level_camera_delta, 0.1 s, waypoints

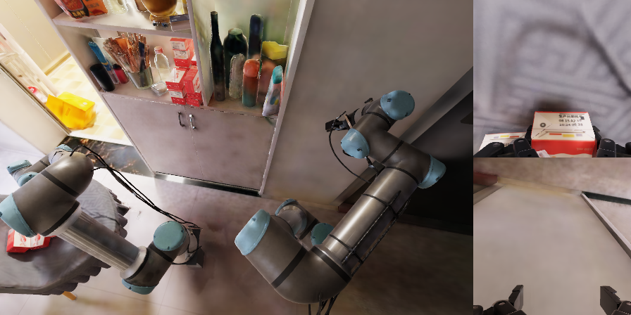R 419 624 559, 0 87 50, -100 -2 3, 87. L -882 1021 322, 13 89 -44, 97 -2 26, 61. Camera 1056, 1 83 56, 100 -1 0

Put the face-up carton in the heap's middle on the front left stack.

R500500500500500500501 L500493500500500500460
